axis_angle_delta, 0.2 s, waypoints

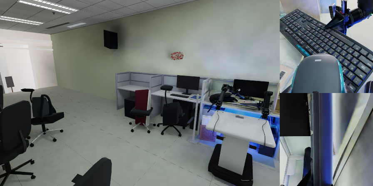R 393 -227 122, 92 35 -14, -12 -7 -99, 13. L 413 27 232, -3 -90 -44, -100 3 -1, 59. Camera -2638 73 901, 79 56 -24, 58 -82 0

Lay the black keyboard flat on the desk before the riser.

right position: -1.8 1.3 -0.2; rotation: -0.05 0.00 -1.00 11.1; gripper: 0.0
left position: 0.0 0.0 0.0; gripper: 1.8
